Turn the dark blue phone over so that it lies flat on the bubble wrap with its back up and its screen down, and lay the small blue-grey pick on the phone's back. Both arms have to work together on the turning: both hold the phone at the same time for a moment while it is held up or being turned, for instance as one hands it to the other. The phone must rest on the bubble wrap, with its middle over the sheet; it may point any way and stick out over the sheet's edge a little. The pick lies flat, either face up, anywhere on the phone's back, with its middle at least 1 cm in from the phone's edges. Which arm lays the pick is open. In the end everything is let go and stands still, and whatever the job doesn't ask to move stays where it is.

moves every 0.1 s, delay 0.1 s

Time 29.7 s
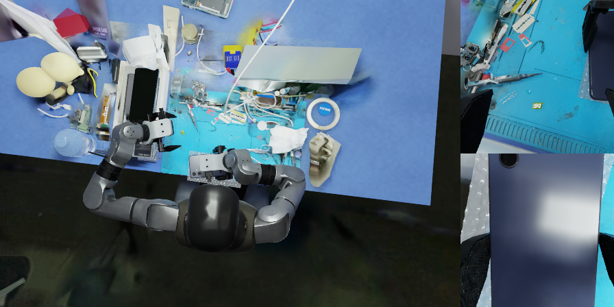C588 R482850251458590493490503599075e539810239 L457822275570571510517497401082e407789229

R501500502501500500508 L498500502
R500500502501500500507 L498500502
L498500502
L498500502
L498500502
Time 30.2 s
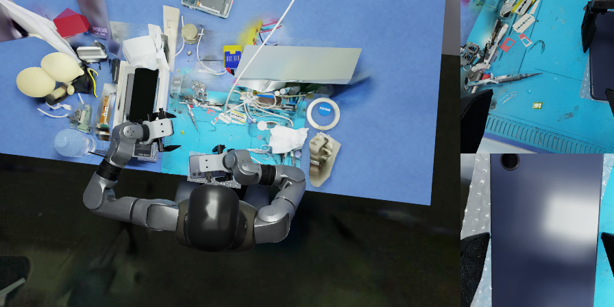C588 R482850251458590493490503599081e539810240 L457822275570571510517498401082e407789229

L499500502
R500496502
R501492502
R502483503
R501476504
R503474505
R506476505
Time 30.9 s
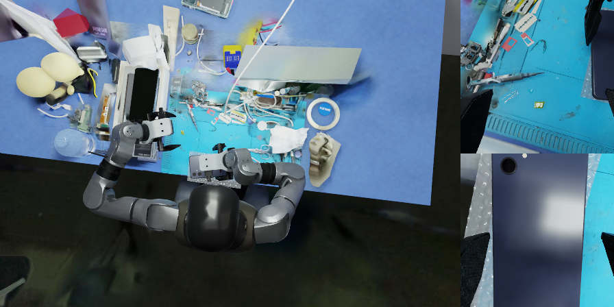C588 R482844252458591494490502599081e539807242 L457822276570571511517498402082e407789229

R506481505
R505486505
R503492504
R501495503
R500497502
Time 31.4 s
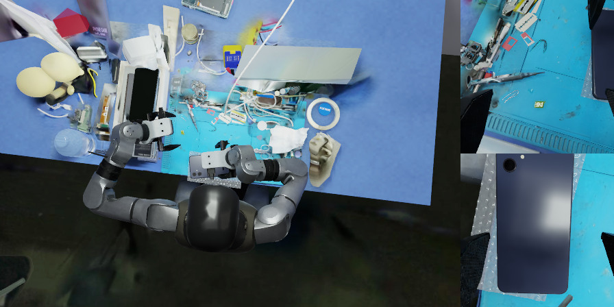C588 R484839253458591493490503599081e540804245 L456822276570571511518498402082e407789229

R500498502
R500498502
R499498502
R499498502
R499498501
R500498502
R500498502
R499498502
R499498502
R499498502
R499498502
R499498502
R500498502
R499498502
R499498501
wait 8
R507501504500497499500
R514501508501494497500
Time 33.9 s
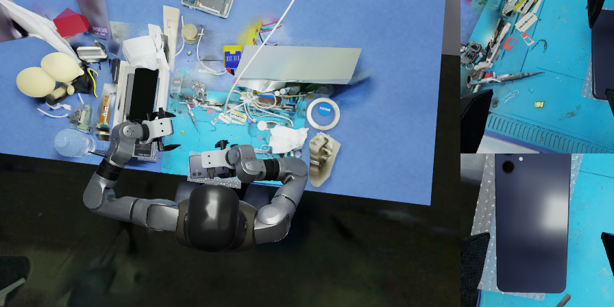C588 R484838254458590493490503599081e540803245 L456822276570571511518498402082e407789229

R525502515503489493460
R530503518504485491460
R536505520504483489460
R537506520504481490477
R538507521504481489490
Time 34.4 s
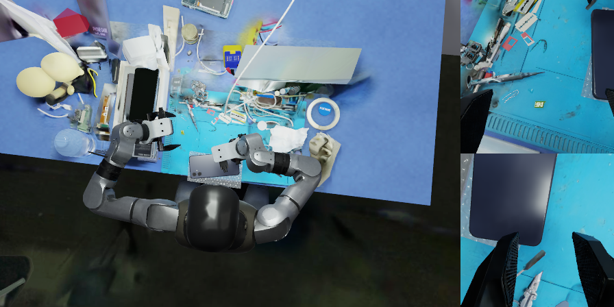C588 R498839262472596492470500596030e548794246 L456822276570571511518498402082e407789229

R538507523505481489500
R537510522505482489500
R537512522504484490500
R532514518504486491500
R528513517504489492500
